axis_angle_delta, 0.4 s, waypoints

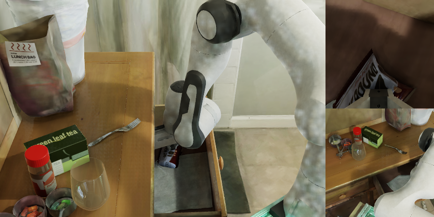R 529 38 -227, 13 2 -99, -17 -98 -4, 0. Camera -307 657 757, 65 -45 -61, -57 -82 0

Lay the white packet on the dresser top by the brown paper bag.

position: 0.7 -0.4 -0.4; rotation: 0.18 0.20 -0.96 6.0
